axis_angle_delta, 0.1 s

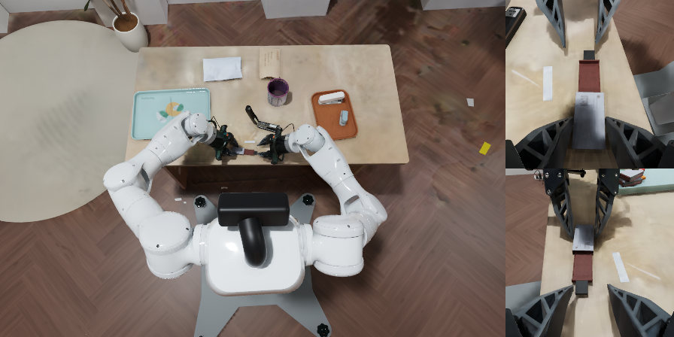R 406 -30 27, 11 73 -68, 99 -14 1, 34. L 412 76 13, -8 -59 -80, -99 14 0, 30. Camera -39 -3 1189, 30 0 -95, -1 -100 -1

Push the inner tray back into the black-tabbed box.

right position: -0.8 1.1 -1.5; rotation: 0.66 0.16 0.73 0.6; gripper: 3.3
left position: 0.0 0.0 0.0; gripper: 2.0
